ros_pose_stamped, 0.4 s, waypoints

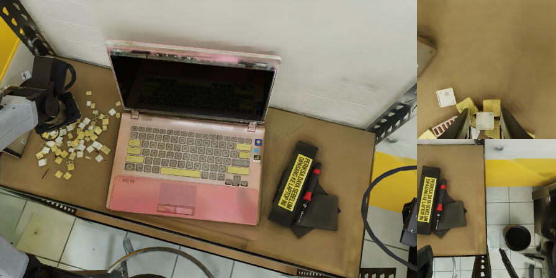R 280 -356 311, 47 -2 -88, 0 -100 2, 98. L 372 403 20, 22 28 -94, 65 -76 -7, 26. Camera 123 -36 895, 31 8 -95, 25 -97 0
right_pose: {position: {x: 0.2803, y: -0.3555, z: 0.3110}, orientation: {x: 0.970, y: 0.005, z: 0.242, w: 0.010}}
right_gripper: {position: 0.0981}
left_pose: {position: {x: 0.3717, y: 0.4034, z: 0.0195}, orientation: {x: -0.925, y: -0.336, z: -0.152, w: 0.094}}
left_gripper: {position: 0.0255}

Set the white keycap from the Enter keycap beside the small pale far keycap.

right_pose: {position: {x: 0.2803, y: -0.3555, z: 0.3111}, orientation: {x: 0.970, y: 0.005, z: 0.242, w: 0.010}}
right_gripper: {position: 0.0982}
left_pose: {position: {x: 0.3703, y: 0.4033, z: 0.0188}, orientation: {x: -0.925, y: -0.334, z: -0.150, w: 0.098}}
left_gripper: {position: 0.0249}
